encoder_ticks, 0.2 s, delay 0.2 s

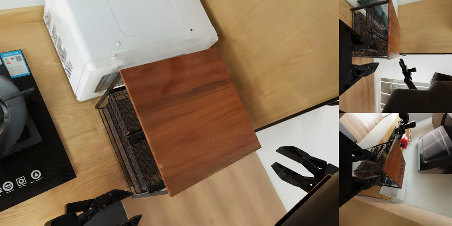R joints 75 -20 -47 -101 -48 -32 73, 101 -443 268, 75 56 -34, 60 -80 -1, 44. L joints 40 21 -9 -129 0 -6 -68, 141 -31 235, 1 -99 -16, -100 -1 1, 41. Camera 197 153 817, 16 -51 -85, -36 -83 43
2896,1815,1517,898,1507,1683,2880,44,2503,2285,1949,583,2049,1977,1270,41

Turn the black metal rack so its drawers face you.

2867,1802,1552,944,1499,1646,2889,43,2487,2287,1919,590,2034,1978,1279,41
